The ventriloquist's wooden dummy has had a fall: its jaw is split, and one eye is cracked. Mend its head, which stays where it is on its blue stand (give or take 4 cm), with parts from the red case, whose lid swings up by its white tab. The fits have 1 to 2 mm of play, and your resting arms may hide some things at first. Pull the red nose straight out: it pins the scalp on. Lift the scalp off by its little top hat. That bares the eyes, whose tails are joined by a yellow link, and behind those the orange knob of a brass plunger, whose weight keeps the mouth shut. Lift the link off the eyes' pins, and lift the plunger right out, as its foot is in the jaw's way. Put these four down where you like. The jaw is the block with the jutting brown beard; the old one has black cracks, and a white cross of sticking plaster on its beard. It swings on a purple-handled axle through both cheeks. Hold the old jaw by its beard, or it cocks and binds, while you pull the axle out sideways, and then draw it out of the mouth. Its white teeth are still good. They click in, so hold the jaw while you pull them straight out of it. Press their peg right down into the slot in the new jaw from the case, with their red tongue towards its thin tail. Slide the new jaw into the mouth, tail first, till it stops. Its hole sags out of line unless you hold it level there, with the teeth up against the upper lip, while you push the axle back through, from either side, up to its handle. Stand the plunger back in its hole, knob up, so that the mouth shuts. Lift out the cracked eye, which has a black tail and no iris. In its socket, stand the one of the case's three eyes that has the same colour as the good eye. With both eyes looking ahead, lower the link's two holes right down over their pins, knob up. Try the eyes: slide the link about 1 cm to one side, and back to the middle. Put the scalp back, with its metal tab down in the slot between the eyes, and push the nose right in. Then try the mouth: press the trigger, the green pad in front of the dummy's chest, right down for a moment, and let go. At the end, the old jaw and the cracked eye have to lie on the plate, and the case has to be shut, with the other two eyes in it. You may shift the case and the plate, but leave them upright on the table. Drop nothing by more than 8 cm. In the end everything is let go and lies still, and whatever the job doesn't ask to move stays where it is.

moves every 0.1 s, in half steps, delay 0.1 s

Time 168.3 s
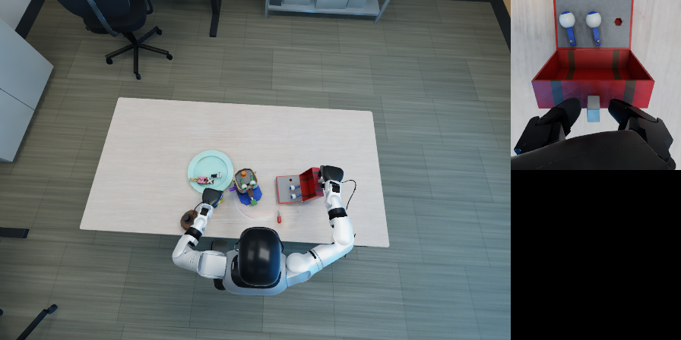C571 R580742322492600500493499600030e578698257 L458775305500600501548499588025e435728245

R498500501500500500468 L500500500500500500473
R500498500502500499468 L502500499500500500473
R500498500500500500478 L500500500500500500483
R500498500500500500492 L500500500500500500492
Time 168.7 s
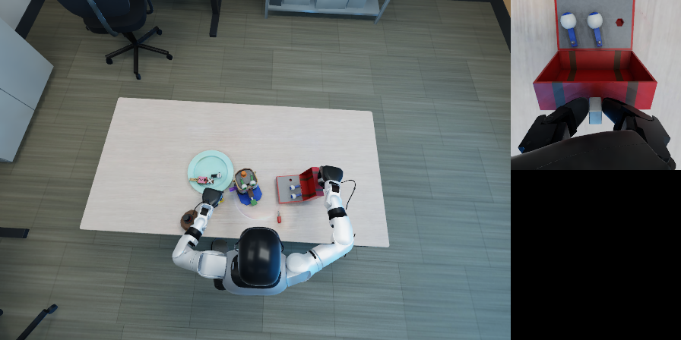C571 R580742322492600500493499600013e578698257 L458775305500600501548499588013e435727245

R503498501500500500492 L502500499500500500492
R500498500500500500492 L500500500500500500492
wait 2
R483492499501500497492 L507470503
R466484498500500493492 L513442506500502500492
R454478498501500490491 L518416510
R468486499502500492491 L512440507
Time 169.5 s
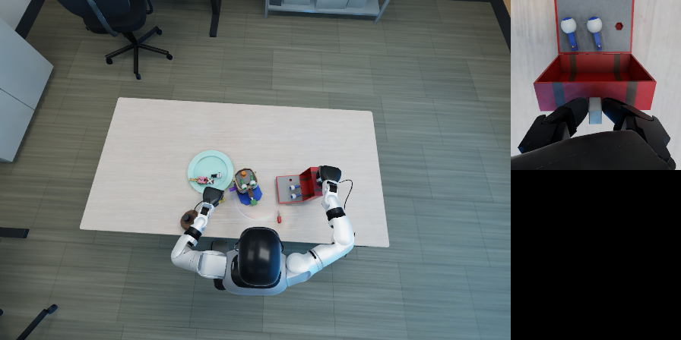C571 R576740321495600500494500600013e578698257 L460768305498600500550500587013e434726245

R466488498502500492491 L514438508
R458488498502500489491 L514430510501502497492
R448488497501498487491 L516414514
R462492500502498492491 L512440507
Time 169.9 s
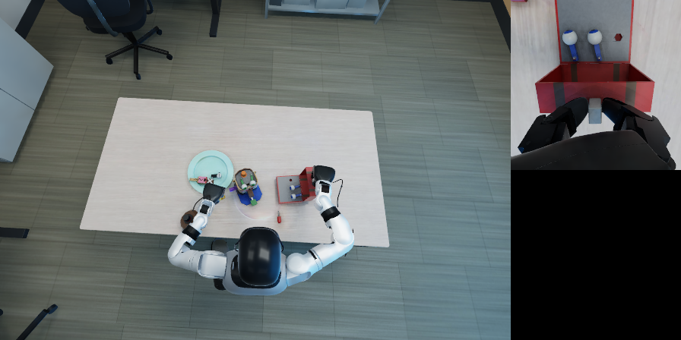C571 R570738321499600500495500600013e578697258 L462759307499600500550500586013e432723246

R460496500502498492491 L514440508
R455496500502498492491 L516432511502500499492
R444496498502498489491 L521414515
R460498500502498492491 L513442509
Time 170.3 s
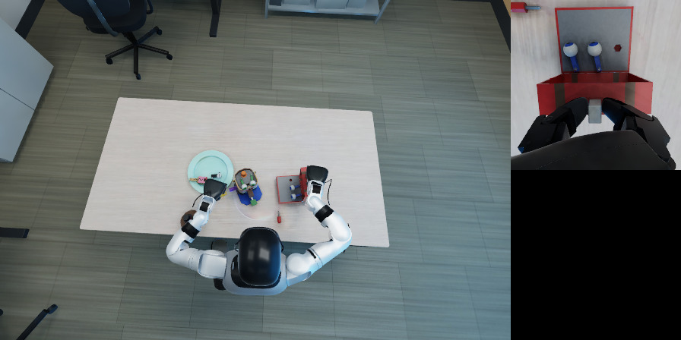C571 R564738320504600500495500600013e576697261 L465748308500600501551500586013e431721250

R460502500502498492491 L519448512501502497492
R457506499504498491491 L530446517
R447508498502498489491 L542430525
R444514498502496489491 L552446526497502499492
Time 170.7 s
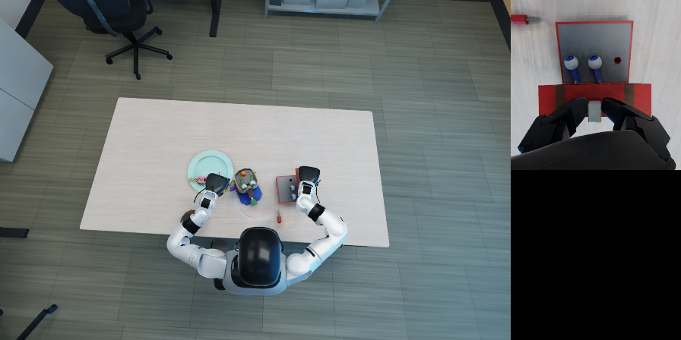C571 R555738320509600501495500600014e572698266 L471736312501600502553498585013e434718258

R447518498501498487491 L557460530497502499492
R447520498503498486491 L558472535497502502492
R451524498503498486491 L558484539497500502492
R454526498504500488491 L562492541497500502492
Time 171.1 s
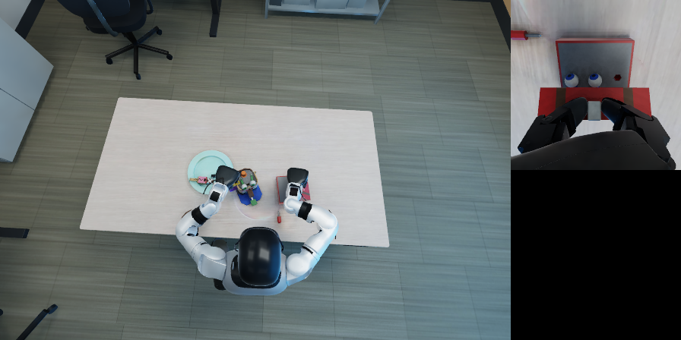C571 R546742319516599501493500600014e565701272 L483729317502600501557498582013e441717269

R456528497502500489491 L565498542498500501492
R471518499502500492491 L538500530
R474522500502498492491 L538500533499500503492
R469528500504496491491 L548498538
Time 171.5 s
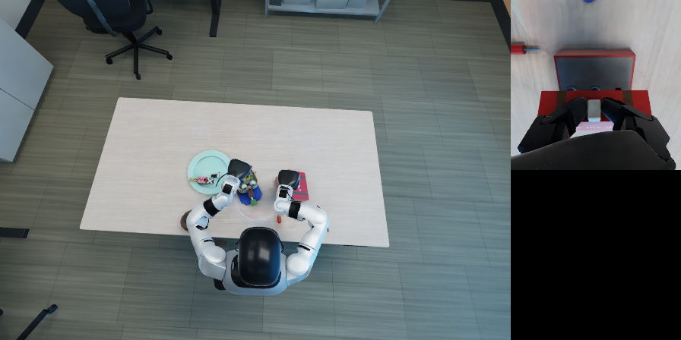C571 R540746319520598501494500600014e559704275 L492729322502600499558499582013e450716276

R464538499504498488491 L569494546503502501492
R477524501504498491491 L542498533
R479528501502500489491 L534508531502500503492
R477534501502498489491 L535512530
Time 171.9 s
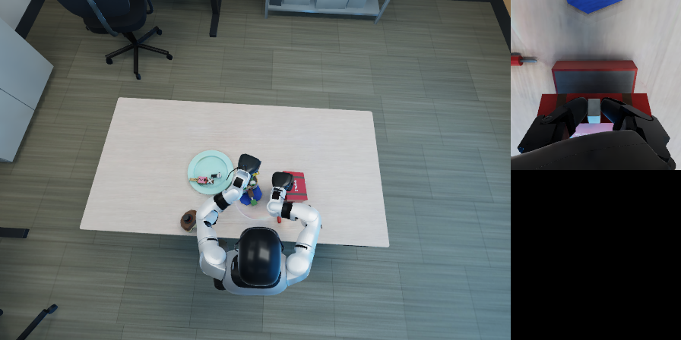C571 R535751318524597502494500600014e553709277 L502730328501600499558500581013e459714281

R479538501502498489491 L544512531
R483528499502498492491 L534508528503500501492
R486528500502498492491 L516512518
R487528499502498492491 L506512510
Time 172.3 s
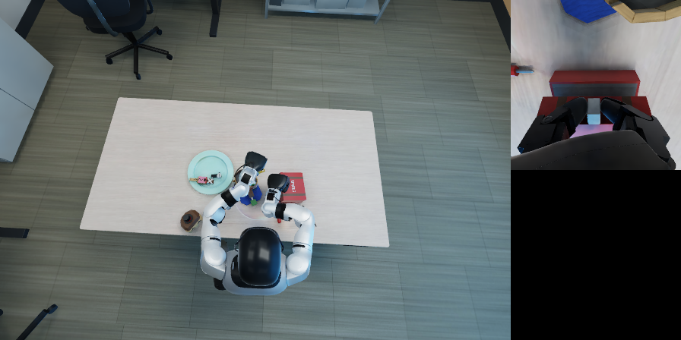C571 R532757318529596502494500600014e548713277 L508733332501600499559500581013e465714282

R488526500502496492491 L503512505
R491522501503496493491 L502510503
R491520501503496493491e487524491 L502510503
R493518500503496493491 L504508502
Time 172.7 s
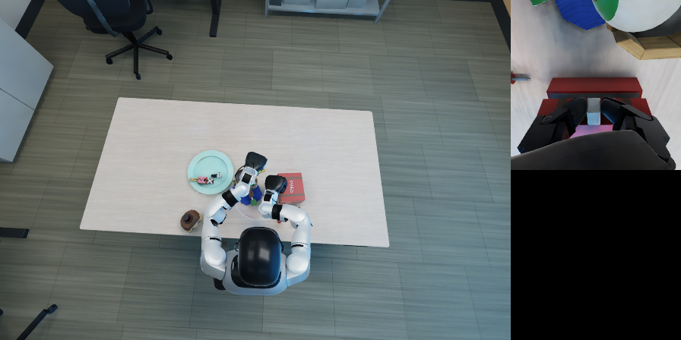C571 R530761318532595502493500600014e545716276 L508736332501600500559500581013e465715282

R493514500501498494491 L504508502
R493514500 L504508502
R493510500 L502502503
R496506500 L502498503
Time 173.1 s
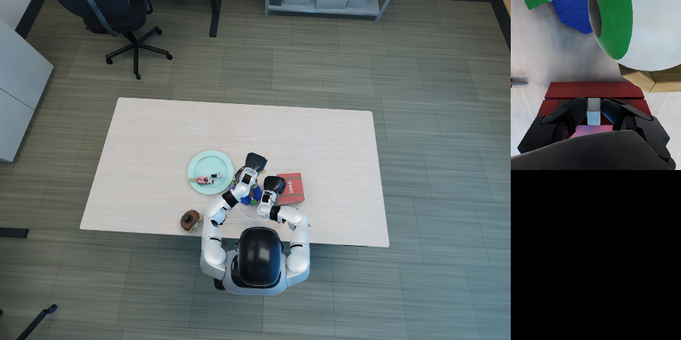C571 R530763318533594502494500600014e543718275 L508738332501600499559500581013e465716281

R496502500 L502494503
R496502500 L502494503
R496502500 L502494503
R496502500 L502494503
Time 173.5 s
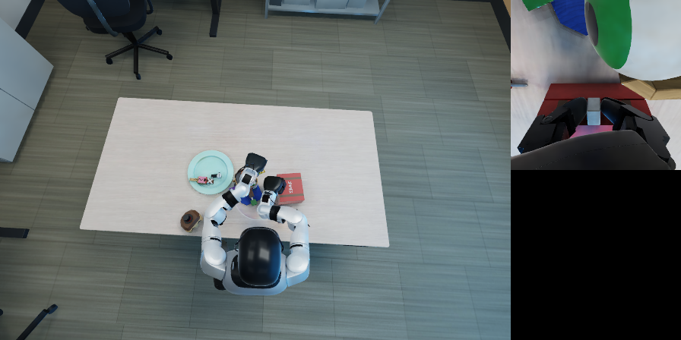C571 R530763318533594502494500600014e543719275 L508738332501600499559500581013e466716281

L504494502
L504494502
L503496501
hold
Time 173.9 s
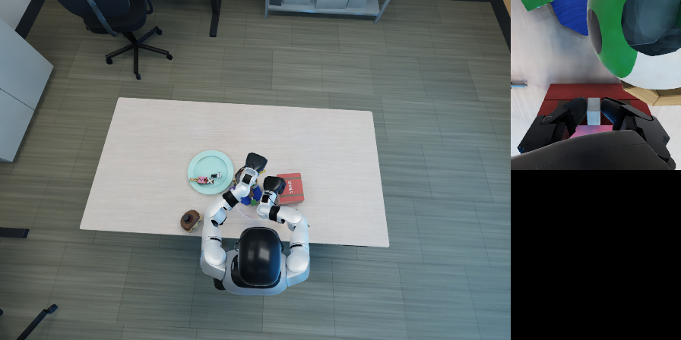C571 R529764318534594502493500600014e543719275 L509738332501600500559499580013e466716281

hold
hold
R500498500502500499526
R500498500502500499526
R490472499502500499520
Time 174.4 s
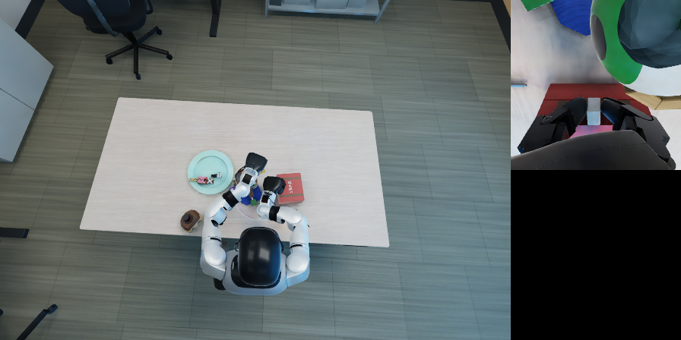C571 R529763318534594504492498600020e543718275 L509738332501600500559499581013e466716281

R483450496498500501513
R481448488497484499510 L500498500
R488460481497468499508 L497500499
R492472479497456499506 L494500499
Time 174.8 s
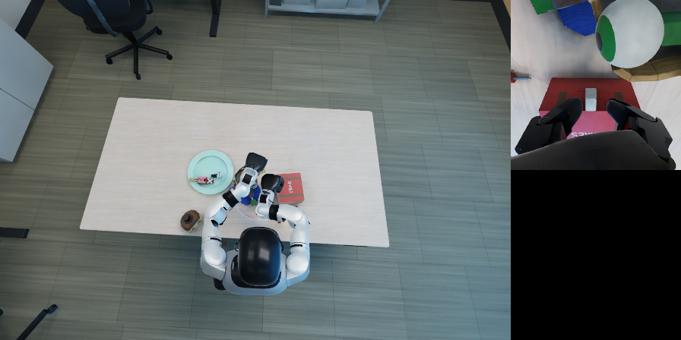C571 R527756318535594506487498599027e544714277 L509738332501600500559499580013e466716281

R487478480497452502506 L493500500
R484484479497450502505 L490502499498498501492
R483484480498450501505 L490504499
R486488474502450499505 L492504498498496501492
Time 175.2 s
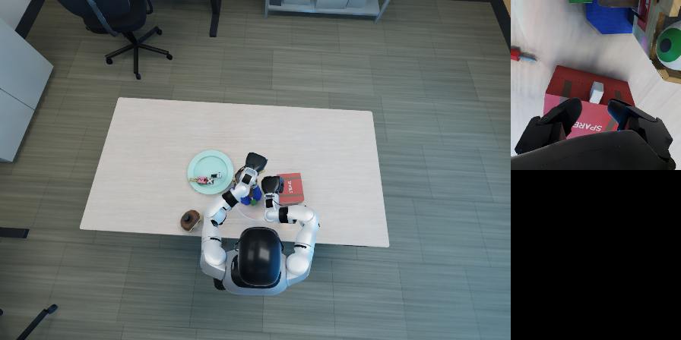C571 R526752316532594515461499592028e553709276 L509737332501600501560498580013e465716281

R488494467503450498505e552496477 L489506498
R497504454508450497505e553504468 L486506497
R499512446511450495505 L485506495
R502518437515452493505 L482504495
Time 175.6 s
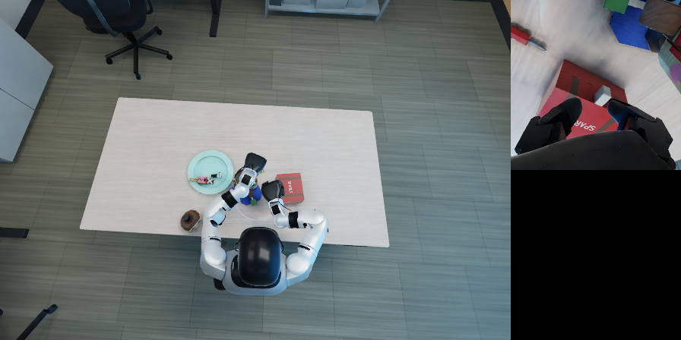C571 R527752309528592528434497575028e563708272 L507737332501600501559499581013e464716281

R505524430515452493505 L482504495
R512528426515454493505 L486504497
R513530423515454493505 L490502499
R511530424515454490505 L494492502
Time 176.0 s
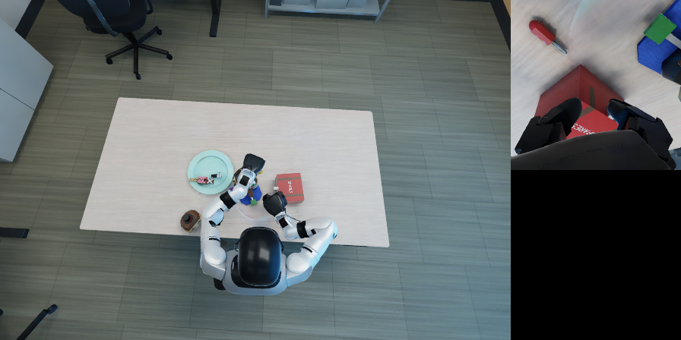C571 R529756298522586545416494554028e569709266 L506737331501600501559499581013e463716281

R513530423515456490505 L497482502
R515530424515456490505e532514454 L483476496
R521532425515458490505e533514448 L470472490
R518530432515458490505 L456482483
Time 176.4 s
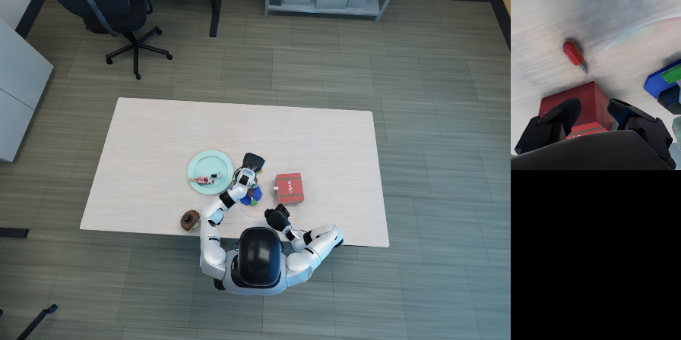C571 R532761286514580558405495529028e574711260 L504733331500600502559499581013e461716281

R509524440512460492505 L456494479
R513522449507470493505 L461500480
R513528465503480493505e512510471 L473500487
R513534480501486494505e509514473 L480504491
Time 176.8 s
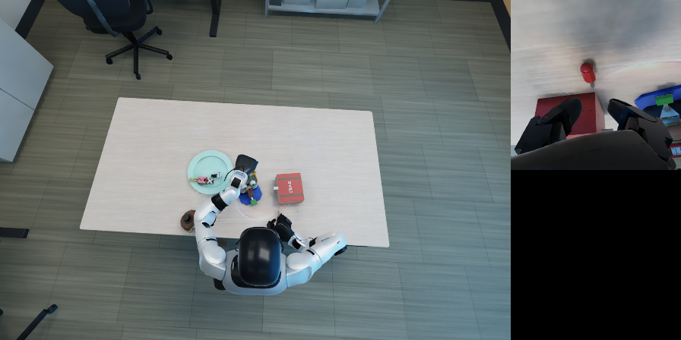C571 R533764278503575566400496508028e577713255 L497733328500600502559499581013e455716279

R510530494502492496505 L484506494
R507524500502494496505 L485506495
R510524496498496497505 L487506494
R511526495498498497505 L485506495
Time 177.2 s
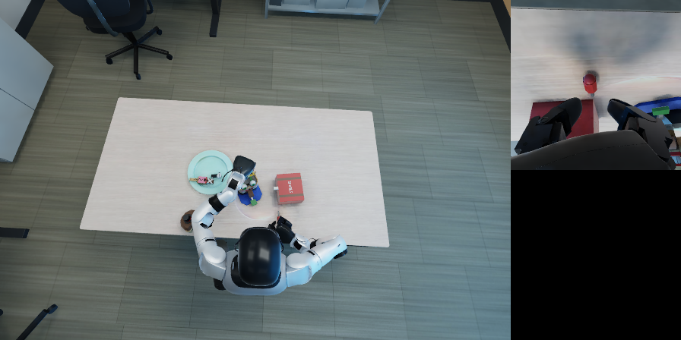C571 R533768278499572569400498501028e577715253 L495733327500600501559499581013e453717278

R512526492496498498505 L486506497
R509526492496498498505 L486506497
R510518494496500498505 L489506498
R509514492494502499505 L492504498
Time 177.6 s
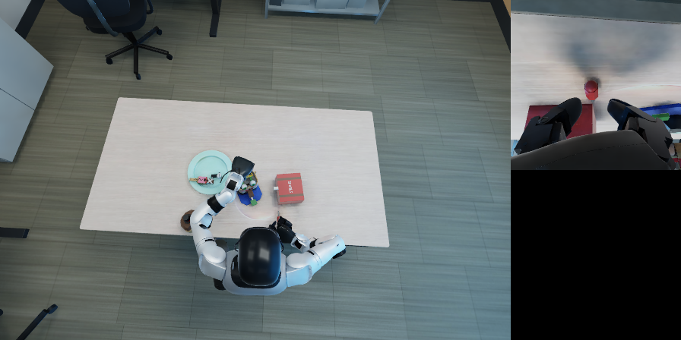C571 R533771278497571570400498497028e576716253 L494734326500600501559499581013e452717277

R509510492493504497505 L494502499
R508510490493506497505 L493504500
R508508490493506497505 L493504500
R506506491494504499505 L493504500
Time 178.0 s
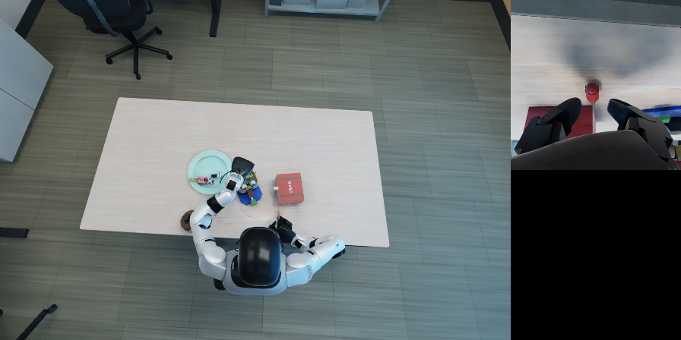C571 R534771278498572570400499498028e576716253 L494734326500600501559499581013e451717277

R505504492496502500505 L496502500
R506504494497502499505
R504504495497502499505
R502502499499502498505
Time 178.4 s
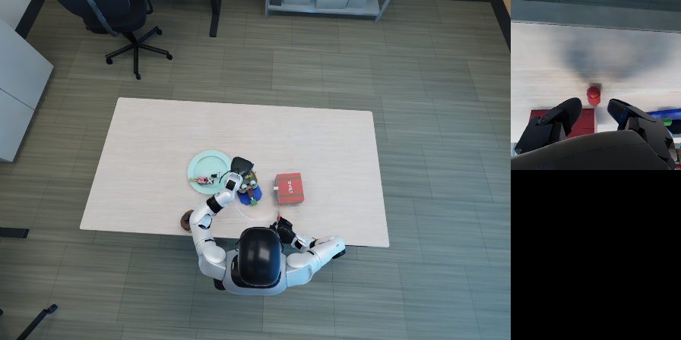C571 R534772277498573569400499498028e576717253 L494734326501600501559499581013e451717276

R503500501500502500505
R500500500500500500505
R500500500500500500505
R500500500500500500505
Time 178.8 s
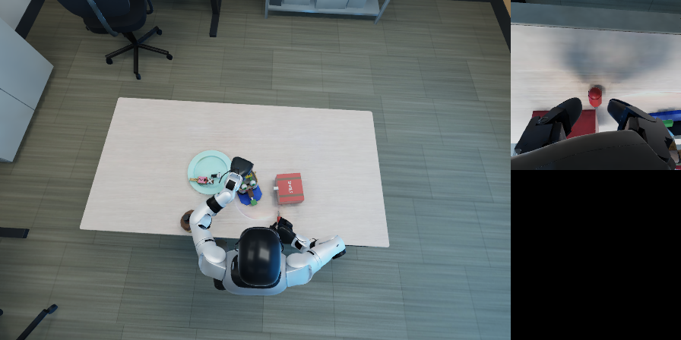C571 R534772277499573568400499499028e576717252 L494734326501600500559499581013e451717276

R500500500500500500505
R500500500500500500505 L498504501
R500500500500500500505 L498508501
R500500500500500500505 L498510501
R500500500500500500505 L500512500
R500500500500500500505 L502514499
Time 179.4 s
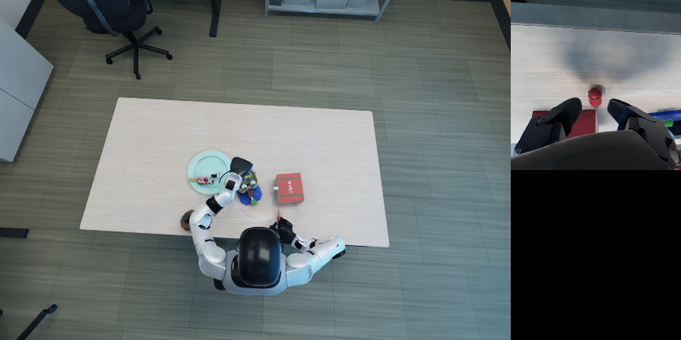C571 R534772277499573568400499499028e576717252 L493736326501600500558499581013e451718276

R500500500500500500505 L502516499
R500500500500500500505 L504512500
R500500500500500500505 L504506500
R500500500500500500505 L504502500
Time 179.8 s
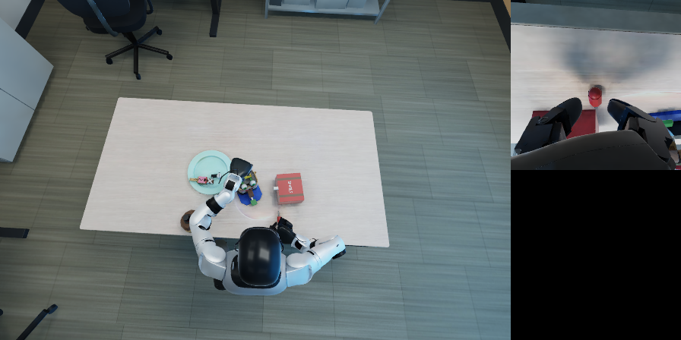C571 R534772277499573568400499499028e576717252 L493737326501600500558499582013e451719275

R500500500500500500505
R500500500500500500505
R500500500500500500505
R500500500500500500505
R500500500500500500505
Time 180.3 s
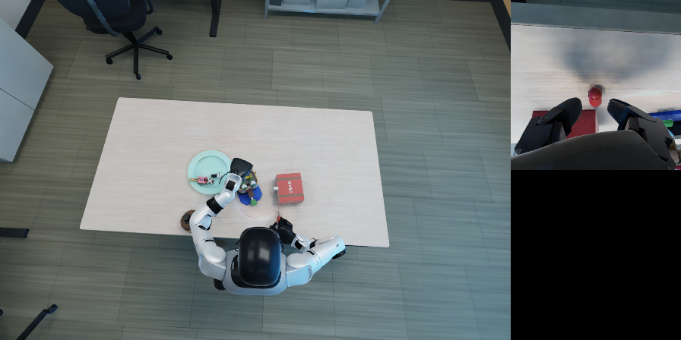C571 R534772277499573568400499499028e576717252 L493738326501600500558499581013e451719275

R500500500500500500505
R500500500500500500505
R500500500500500500505 L500504500
R500500500500500500505 L500510500
R500500500500500500505 L496508498
R500500500500500500505 L491506494
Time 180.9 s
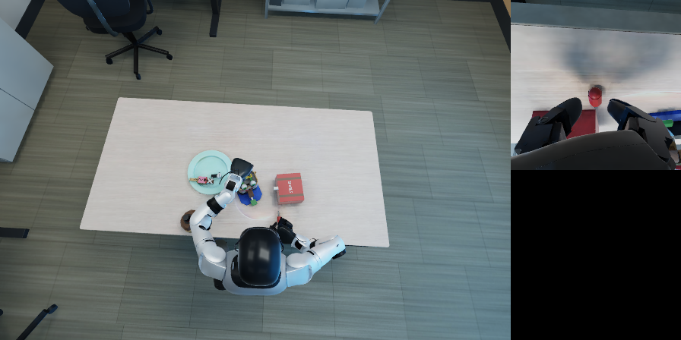C571 R534772277499573568400499499028e576717252 L493738326501600501558499581013e451719275

R500500500500500500505 L486504490
R500500500500500500505 L484500489
R500500500500500500505 L488500493
R500500500500500500505 L495500496
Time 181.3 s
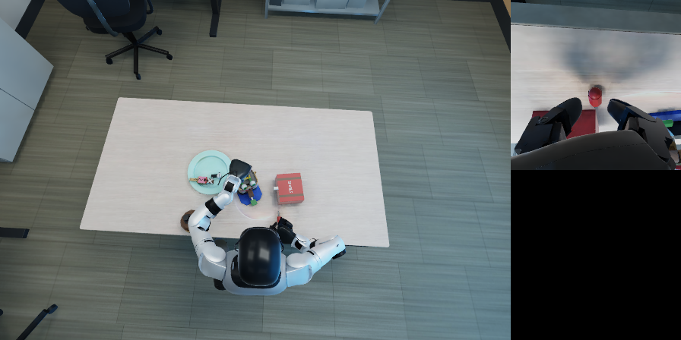C571 R534772277499573568400499499028e576717252 L491739325500600501558499581013e450719274

R500500500500500500505
R500500500500500500505
R500500500500500500505
R500500500500500500505
R500500500500500500505
R500500500500500500505
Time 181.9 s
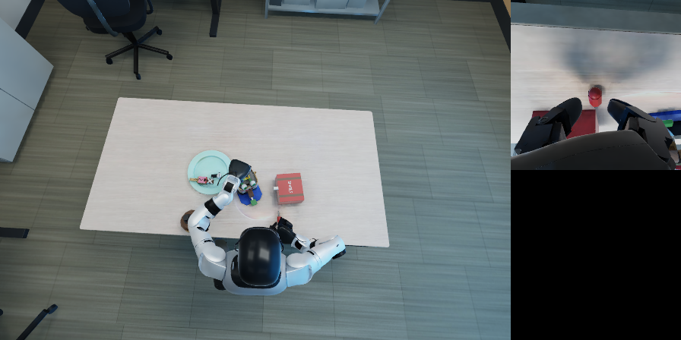C571 R534772277499573568400499499028e576717252 L491739325501600501558499581013e449719274

R500500500500500500505
R500500500500500500505
R500500500500500500505
R500500500500500500505 L499502498
R500500500500500500505 L499504498
R500500500500500500505 L501500502
R500500500500500500505 L504496502
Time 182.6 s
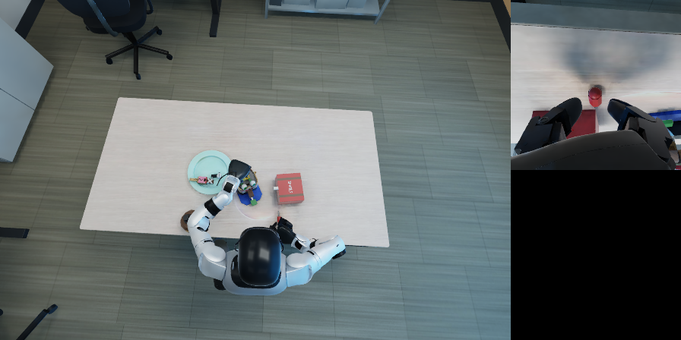C571 R534772277499573568400499499028e576717252 L491739325501600501558499581013e449719274

R500500500500500500505 L508498505
R500500500500500500505 L512498507
R500500500500500500505 L514500510
R500500500500500500505 L515500509
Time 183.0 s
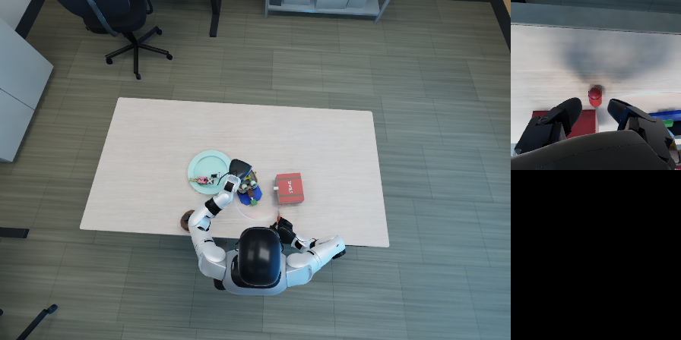C571 R534772277499573568400499499028e576717252 L492738325501600500558499581013e450719274

R500500500500500500505 L510502505
R500500500500500500505 L505504504
R500500500500500500505 L502504503
R500500500500500500505 L504504502
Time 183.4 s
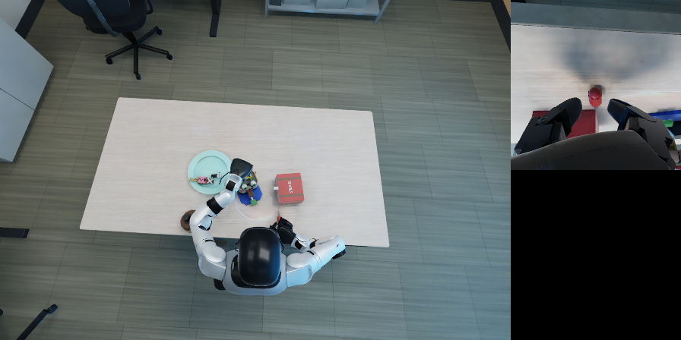C571 R534772277499573568400499499028e576717252 L493738326502600500558499581013e451719275

R500500500500500500505 L503502501
R500500500500500500505
R500500500500500500505
R500500500500500500505 L504500502
R500500500500500500505 L505502504
R500500500500500500505 L504502502
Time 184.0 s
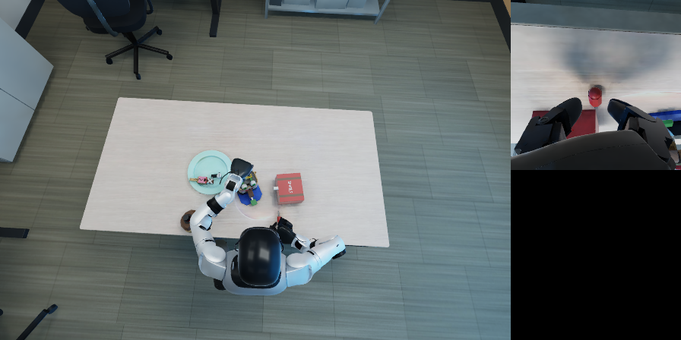C571 R534772277499573568400499499028e576717252 L493739326501600500558499581013e451719275

R500500500500500500505
R500500500500500500505
R500500500500500500505
R500500500500500500505 L501500502501500502521
R500500500500500500505 L500500500500500500521
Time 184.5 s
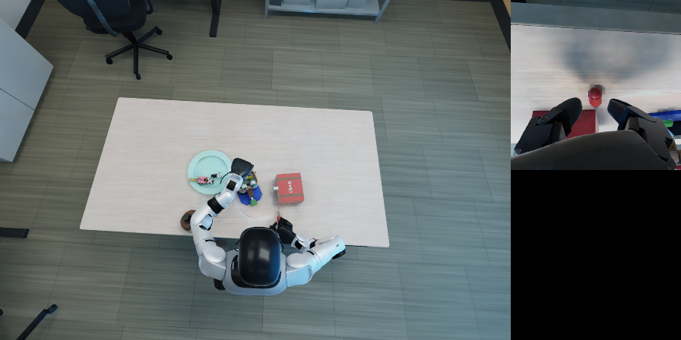C571 R534772277499573568400499499028e576717252 L494739326501600500558499581013e452719276

R500500500500500500505 L500482500500498500517
R500500500500500500505 L498460501500498500511
R500500500500500500505 L482436490499496498508
R500500500500500500505 L464422480500494496506
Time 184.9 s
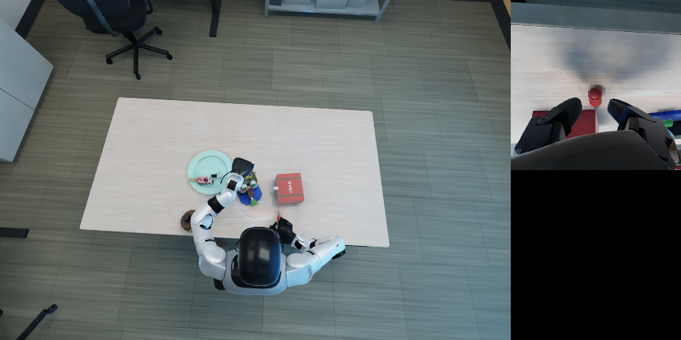C571 R534772277499573568400499499028e576717252 L493734326499600500558501581021e450717276

R500500500500500500505 L445444466496492493506
R500500500500500500505 L438468459495490492505
R500500500500500500505 L432488456494488490505
R500500500500500500505 L454490468497492492505
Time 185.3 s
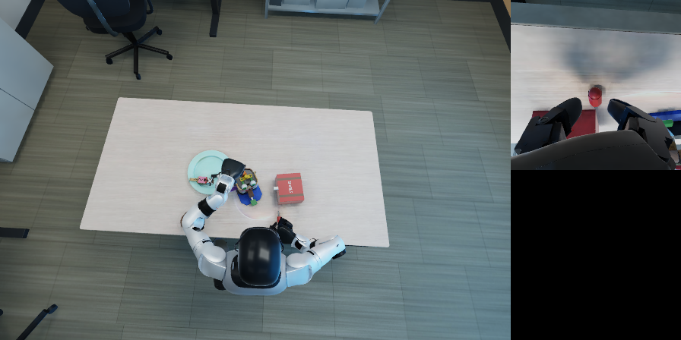C571 R534772277499573568400499499028e576717252 L484729321501600497554502584022e444715273

R500500500500500500505 L455488470497492492505
R500500500500500500505 L445490466496492493505
R500500500500500500505 L428492458496488493505
R500500500500500500505 L453488471498494494505
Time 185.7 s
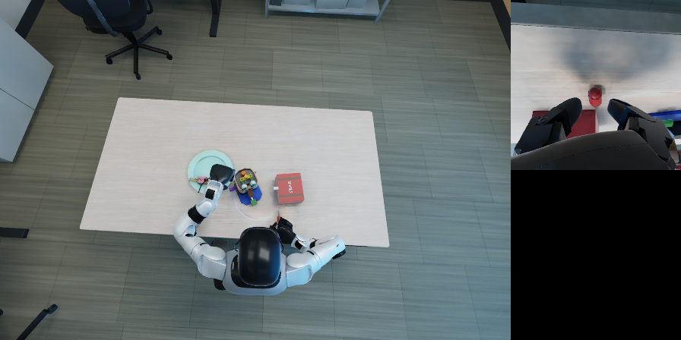C571 R534772277499573568400499499028e576717252 L472729314505600492547504588022e436715264

R500500500500500500505 L455486470500494493505
R500500500500500500505 L445488466498492494500
R500500500500500500505 L428492458497488495500
R500500500500500500505 L452486473501494494500
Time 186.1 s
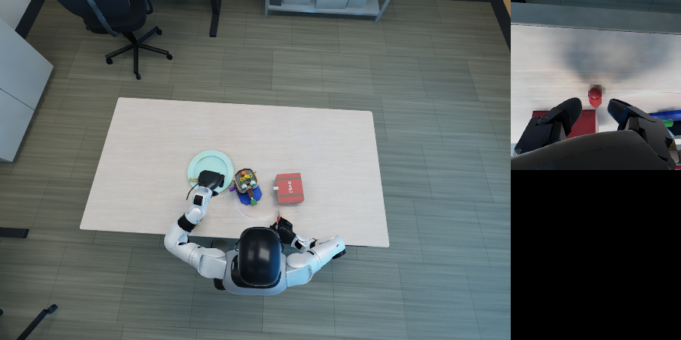C571 R534772277499573568400499499028e576717252 L464729308508599490543506590023e430714256

R500500500500500500505 L453484475501494494500
R500500500500500500505 L443488470498492494500
R500500500500500500505 L427490459495488496500
R500500500500500500505 L448486474500492496500
